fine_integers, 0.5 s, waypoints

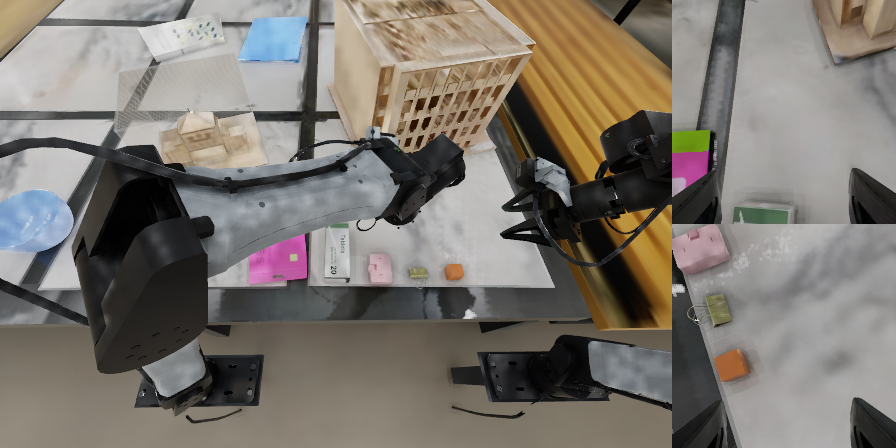R 248 -252 156, 17 57 -80, 93 -36 -6, 61. L 329 19 150, 69 18 -71, 5 -98 -19, 63. Camera 5 75 574, 49 -2 -87, -1 -100 1
24830,-25151,15577,-22068,-14807,-6774,6142,32869,1886,14971,-27303,303,-10968,6328

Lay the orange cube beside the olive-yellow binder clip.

24458,-25191,14577,-22242,-14337,-6122,6200,32876,1892,14966,-27297,302,-10971,6434
